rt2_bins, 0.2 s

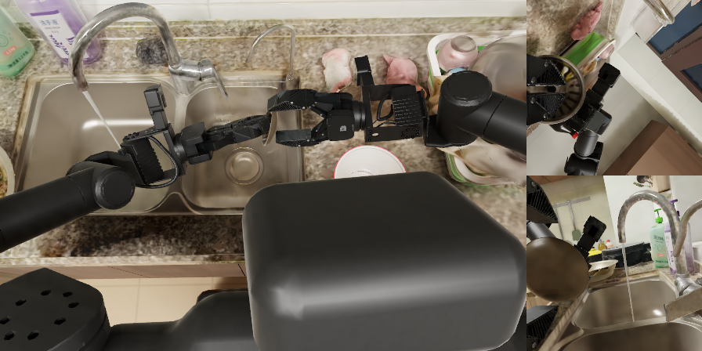R 387 42 179, 3 98 -18, -18 -17 -97, 92. L 389 53 176, 23 -96 13, -72 -8 69, 10. Camera 57 59 828, 33 -1 -94, -2 -100 0

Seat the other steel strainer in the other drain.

0 128 128 128 128 128 128 31 128 128 128 128 128 128 255
